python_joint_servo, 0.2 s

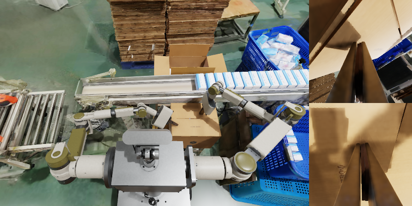R joints -9 38 -97 -83 -83 -46, 454 -355 -44, -13 17 -98, -99 -2 13, 0. L joints 24 80 -89 -94 37 -105, 362 -161 -39, -14 -80 -59, 69 -51 52, 0. Camera -143 -34 1091, 52 2 -86, 1 -100 -2
right.servo_j([-0.149, 0.664, -1.701, -1.456, -1.440, -0.803])
right.gripper.move(0.000)
left.servo_j([0.426, 1.403, -1.549, -1.639, 0.637, -1.829])
left.gripper.move(0.000)

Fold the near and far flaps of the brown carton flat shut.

right.servo_j([-0.128, 0.660, -1.704, -1.438, -1.453, -0.805])
left.servo_j([0.401, 1.401, -1.562, -1.651, 0.643, -1.842])
